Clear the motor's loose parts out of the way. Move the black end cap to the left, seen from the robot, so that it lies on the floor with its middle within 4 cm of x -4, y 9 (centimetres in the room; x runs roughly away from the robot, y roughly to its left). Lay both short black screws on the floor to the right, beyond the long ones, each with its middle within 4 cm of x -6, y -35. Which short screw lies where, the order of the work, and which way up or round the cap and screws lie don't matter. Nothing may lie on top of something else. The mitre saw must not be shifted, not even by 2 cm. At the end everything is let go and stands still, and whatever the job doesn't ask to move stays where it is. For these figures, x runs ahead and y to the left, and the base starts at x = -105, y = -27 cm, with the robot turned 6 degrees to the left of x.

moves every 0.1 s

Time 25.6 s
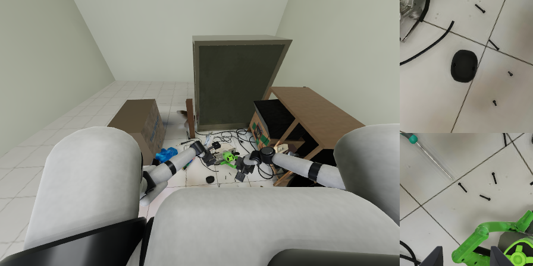C545 R571675337500600501415499553027e614574277 L523672359539590519545500411089e458595285

R502523499e500523500 L498524499e498523500
R502523499e501522500 L498522500e497523500
R502524499e502523501 L499522500e497525500
R501523500e501523501 L499524499e498525499
R502522499e502522501 L498522500e497524500
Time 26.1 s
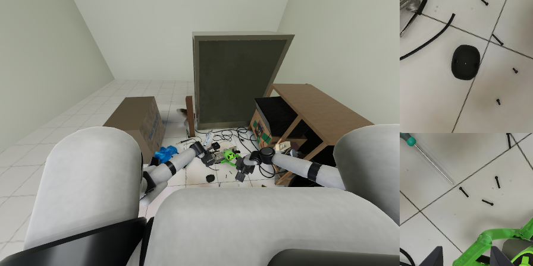C545 R571676337500600501415500553027e614574277 L522673359538590520545500411089e458595285

R501524499e502524501 L499523500e497526500
R501523499e501524501 L500523500e498526500
R501523499e501523500 L499523500e498524500
R501523498e501522500 L498522500e497523500
R502524499e502524501 L499523500e497526500
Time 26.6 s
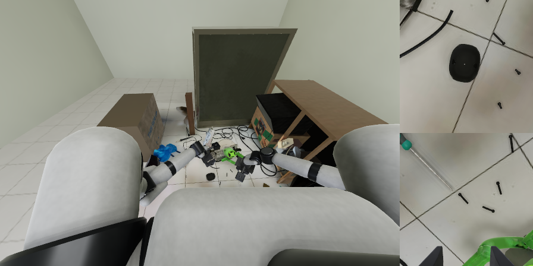C545 R571676337500600501415499553027e614574277 L522673359539590519545500411089e458595285

R502524499e501524501 L500523500e498526500
R501523499e500523501 L499523500e498523500
R502523498e501522501 L498522500e497523500
R501524499e502523501 L499523500e497525500
R501524500e501524501 L500523500e498525500
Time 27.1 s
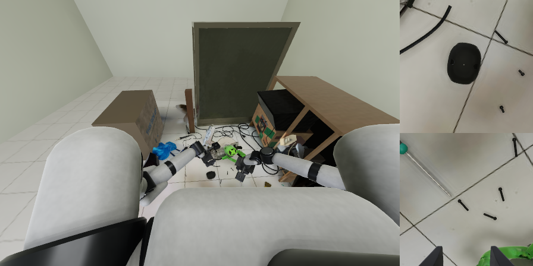C545 R571676337500600501415500553027e614575277 L522673359538590519545500411089e458595285

R502523499e502522501 L498522500e496524500
R502523499e502524501 L499522500e496526500
R501523500e502524501 L499523500e497526500
R501523499e501523501 L498523500e498524500
R502523498e501522501 L498522500e497523500
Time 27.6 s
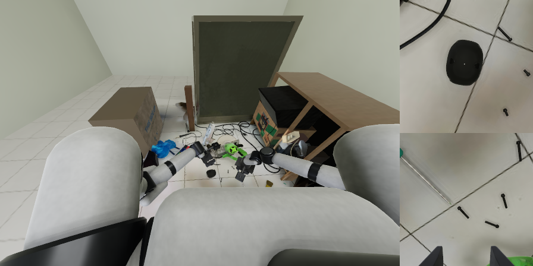C545 R571676337500600501415499553027e614574277 L522673359538590519545500411089e458595285

R501524499e502524501 L498523500e497526500
R500524499e501524501 L499524500e498526500
R501523499e501523500 L498523500e498523500
R502523498e501522500 L498522500e497523500
R502524499e502523501 L499523500e496525500
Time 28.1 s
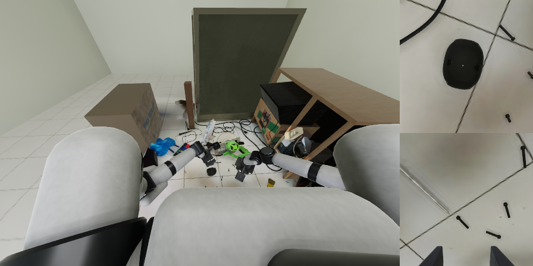C545 R571676337500600501415499553027e614574277 L522673359539590519545500411089e458595285

R501523499e501524501 L500523500e498525500
R502522499e502522501 L498522500e497524500
R502524499e502524501 L499522500e496526500
R501524500e501524501 L499523500e497526500
R501523499e501523501 L498524500e498524500
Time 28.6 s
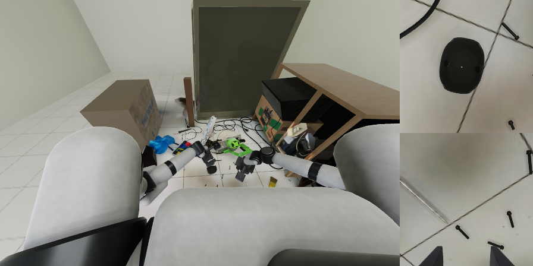C545 R571676337500600501415499553027e614574277 L522673359539590519545500411089e458595285

R501523498e502522500 L498523500e497523500
R501524498e502523501 L498523500e496526500
R501523499e501524501 L500523500e497526500
R502523500e501523500 L498523500e498523500
R502522499e501522500 L497522500e497523500
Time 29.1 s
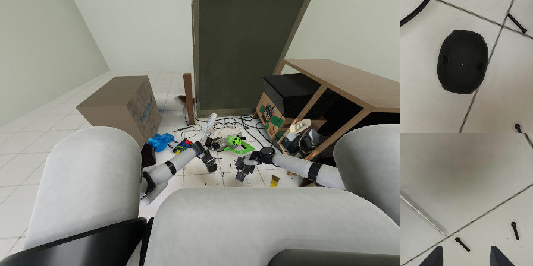C545 R571676337500600501416499554027e614574277 L522673359538590519545500411089e458595285

R501524499e501523501 L499522500e497525500
R500524499e501524501 L500523500e498525500
R501523499e502522501 L498523500e497524500
R501524498e502524501 L499523500e496526500
R500523499e501524501 L500523500e497526500
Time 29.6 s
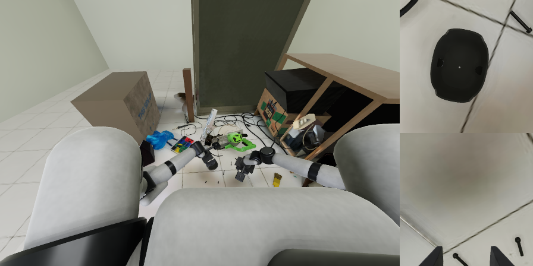C545 R571675337500600501415499553027e614574277 L523672359539590519545500411089e458595285

R501523499e501523500 L499523500e498524500
R502522499e501522500 L498522500e497523500
R502524499e502523501 L499523500e496525500
R501524500e501524501 L500523500e498525500
R503523499e502522501 L498522500e497524500
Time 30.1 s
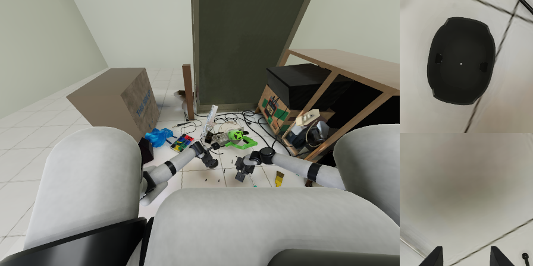C545 R571676337500600501416500553027e614574277 L522673359538590519545500411089e458595285

R502523499e502523501 L499522500e496526500
R501517500e502518501 L499517500e497520500
R500511499e501511501 L498512500e498512500
R500506499e500506500 L498506500e498506500
R501505499e501505500 L498504500e498505500
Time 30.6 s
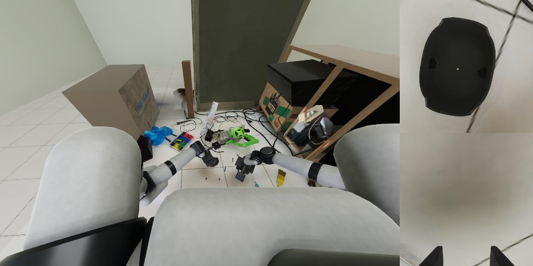C545 R571675337500600501415499553027e614574277 L523672359539590519545499411089e458595285

R502505499e501505500 L498505500e498506500
R501505499e501505501 L498505500e497506500
R502506499e502505501 L497505500e496507500
R503506499e502505501 L499505500e496508500
R503506498e502506501 L499506500e496509500
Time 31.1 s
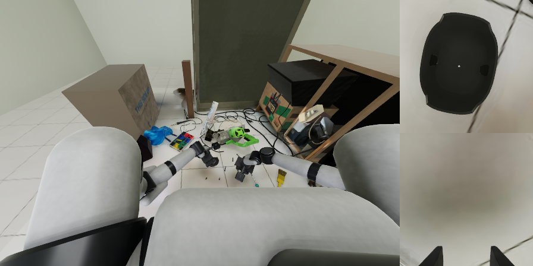C545 R570675337500600501415499553027e614574277 L523672359539590519545500411089e458595285

R502506499e502506501 L499506500e497509500
R502506499e500505500 L497505500e498505499
R501505499e500504501 L498504500e498505500
R502505499e501504501 L498505500e498505500
R503505499e501505500 L498505501e498506500
R502506499e501505500 L497505501e497506500
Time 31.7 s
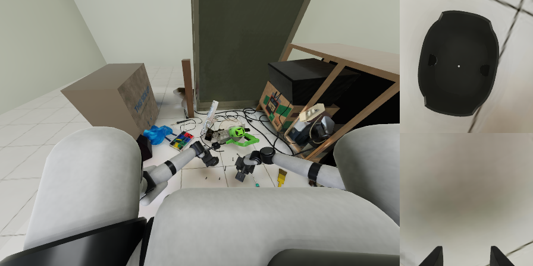C545 R571676337500600501415499553027e614574277 L522673359538590519545500411089e458595285

R502505499e501505501 L498504500e496506500
R502504499e502503501 L498503500e496506500
R503504498e502503501 L499503500e496506500
R503504499e502503501 L499503500e496506500
R503503499e502503501 L499502500e496506500
R502503499 L499502501e496506500
R502503499 L499502501e496506500
R502503499 L499502501e496506500
R503503499 L499502500e496506500
R502503499 L499502500e496506500
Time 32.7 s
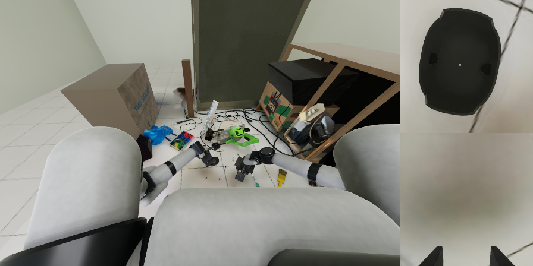C545 R571676337500600501415499553027e614575277 L522673359538590519545500411089e458595285

R502503499 L499502500e496506500
R502503499 L499502500e496505500
R502503499 L499502500e496505501
R502503499 L499502500e496505501
R502502499 L499502501e496505500
R501502499 L499502500e496505500
L499502500e496505500
L499502500e496505500
Le496505501
Le496505500
Le496505501
L504514505
L509526509
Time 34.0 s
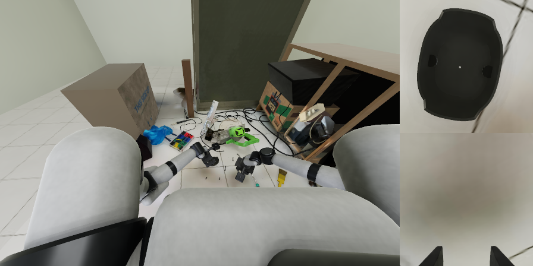C545 R571677337500600500415500553027e614575277 L522677360538590519545500411089e461596286

L515537512
L522539513
L521534508
L520525506
L512511506501499498495
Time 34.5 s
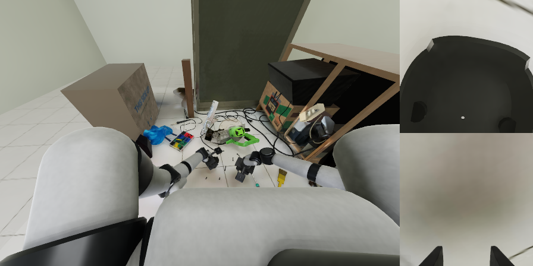C545 R571677337500600500415500553027e614575277 L529694363539590518545499411088e478596292

L507503502501500499495
L503498504502500499492
L499500502501499500492
L499500502501499500492
L499500502501500500492
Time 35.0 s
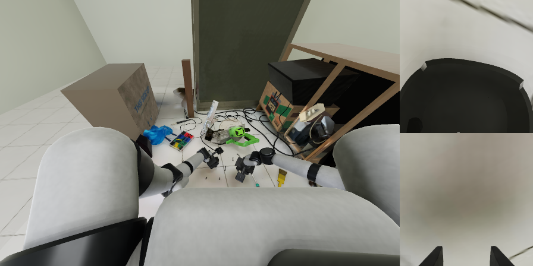C545 R571677337500600500415500553027e614575277 L531693364539590519545499411074e479596292

L499501502500500500492
L499501501500499500492
L498502501500499500492
L498501501500500500492
L498500501500500500492
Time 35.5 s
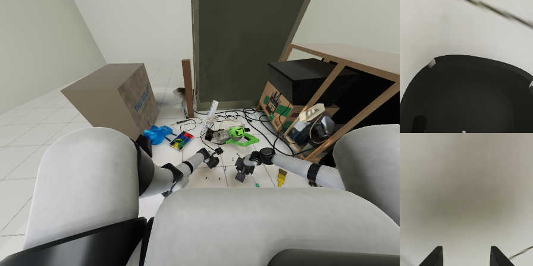C545 R571677337500600500415500553027e614575277 L530694364539590519545499411065e479596292

L498500502501499500495
L499500502501499500495
L498494502500500500506
L496489503
L495487502
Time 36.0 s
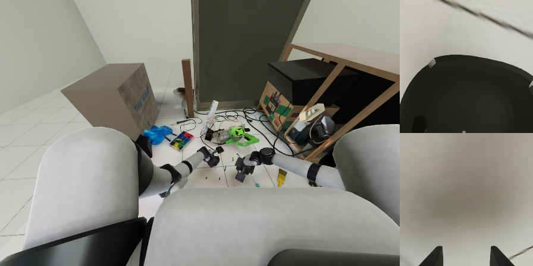C545 R571677337500600500415500553027e614575277 L531690365539590519545500411065e478596292

L492488502
L494494501
L496499501
L498501500
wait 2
L487501503500497500500
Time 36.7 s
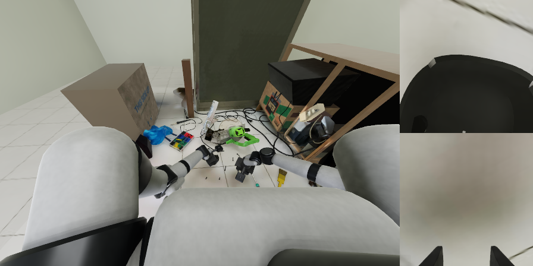C545 R571677337500600500415500553027e614575277 L529688365539590520545500411065e474596291

L475500507500494500500
L455501513500491500500
L441502516500488500500
L441504515500488501500
L450505513500490501500
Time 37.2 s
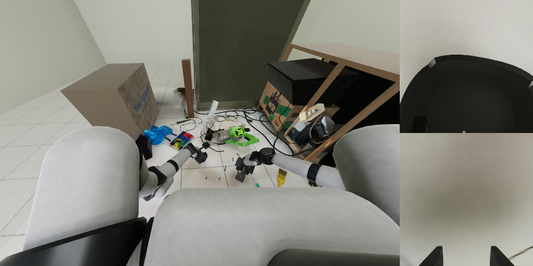C545 R571677337500600500415500553027e614575277 L507688371535590525559500419065e466596289

L468507509500494500500
L477508507
L487509505
L493508505
L501506504
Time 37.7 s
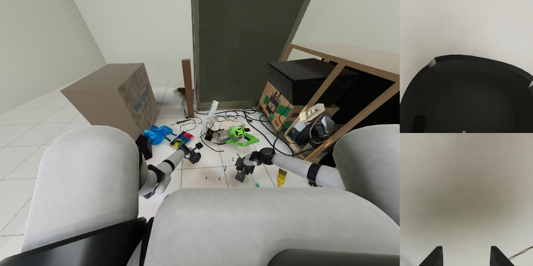C545 R571677337500600500415500553027e614575277 L497692372533591526562499422065e465595291

L504504504
L502502504
L501501504
L501500503501500500525
L500500503501500500525
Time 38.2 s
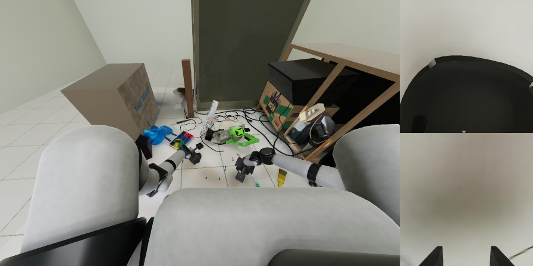C545 R571677337500600500415500553027e614575277 L498694372534590526562499421080e467595292

L500500502501500500517
L500500502
L500500502
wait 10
R488504499 L498490499
R476507499 L497477497
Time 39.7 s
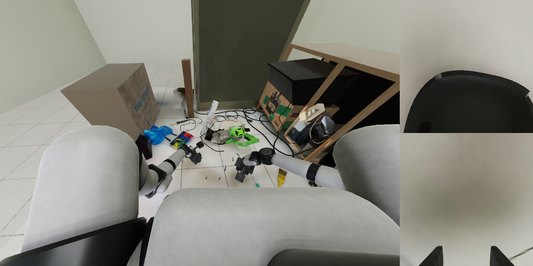C545 R570677337501600501415501553027e612576277 L500689374535589528562500421088e465595290

R454511497500499501500 L488465493500492499500
R440515494 L477462488500484500500
R437516492 L465469482500480500500
R443514494499499502500 L459476481499479499500
R459510497 L454486482499480500500
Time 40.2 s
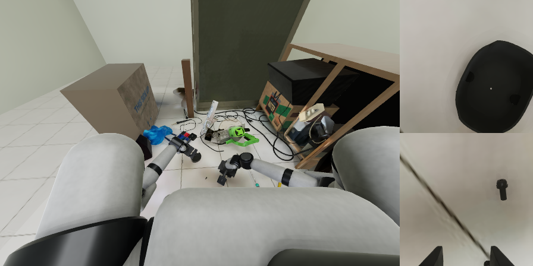C545 R545683335500600500414500552027e602587279 L486668372527587540582501443088e451598277

R470507498 L461491483499483500500
R484504498 L474497485498488499500
R494503498 L481499488498491499500
R500502498 L491502492499495499500
R500502499 L498504494
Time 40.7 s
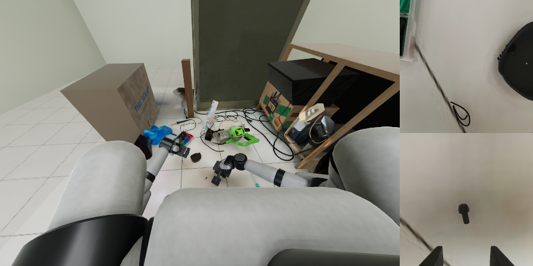C545 R539684335499600500414499552027e598590280 L476664369521587545590500457088e449601269

R500502499 L501506494
L500504496
R500502499 L500504496
R500502499 L500504496
R500502499 L500504496
L500504496
L499504496
L499504497
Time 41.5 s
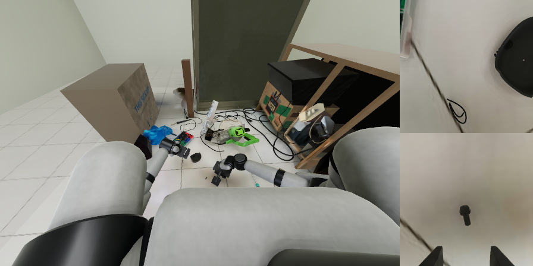C545 R539684334499600500414499552027e598590280 L476665368521587544590500457088e449601269

L499503499
L500503499
L500503499
L500502499
L500502499
L500503499
L500503499
L500502499
L500502499
L500503499
R500510499501499500500 L500502499
R500519499 L500503499
R499522497 L500503499
R494519497 L500502499
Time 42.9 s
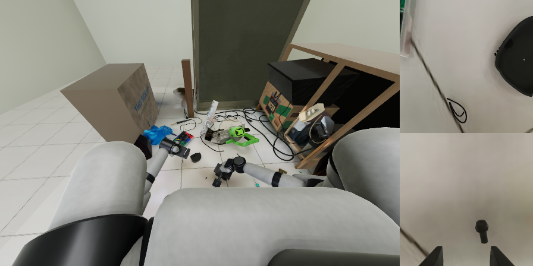C545 R541691333502600500414502552027e596592280 L476665368521587544590500457088e449601269

R494513500 L500502499
R497510501 L500503499
R498506503 L500503499
R498505502 L500502499
R497503502 L500502499
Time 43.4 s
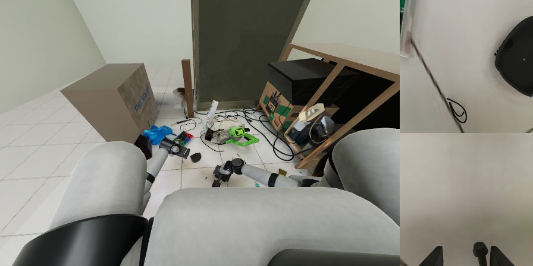C545 R541695333502600500414501551027e593594280 L476665368521587544590500457088e449601269

R497503501 L500503499
R498502502500500501495 L500503499
R498501501500500501495 L500503499
R498501501500500501492 L500502499
R498501501500500501492 L500502499
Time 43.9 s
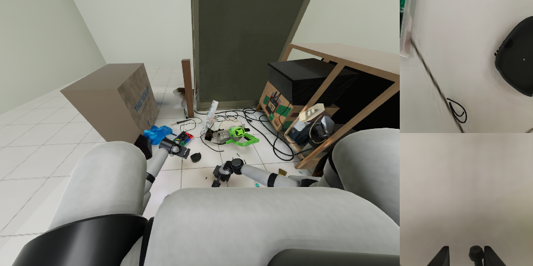C545 R540695333501600500414501551017e593594280 L476665368521587544590500457088e449601269

R498501501500500501492 L500502499
R499501501500500501494 L500502499
R499501501500500501495 L500503499
R499500501500500501495 L500502499
R499501501500500500495
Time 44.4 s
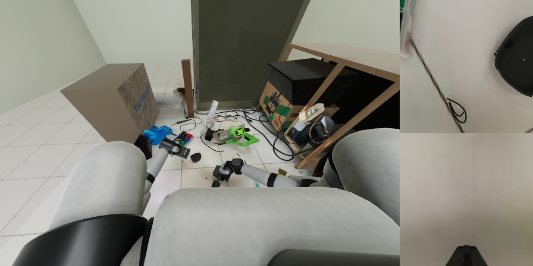C545 R540695333501600500414501551004e592594280 L476665368521587544590500457088e449601269

hold
L500502499
L500502499
R502491501500500500506 L500502499
R502481501 L500502500
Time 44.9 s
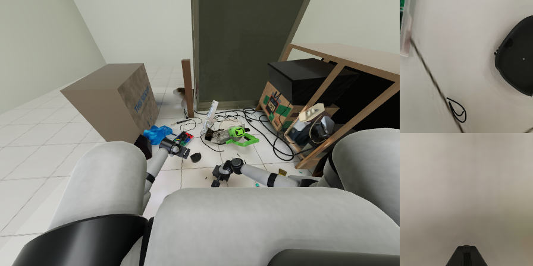C545 R539693333500600500414500551003e593594280 L476665368521587544591500457088e449601269

R505478503 L500502500
R511482506
R509490503
R504495501
R499498500
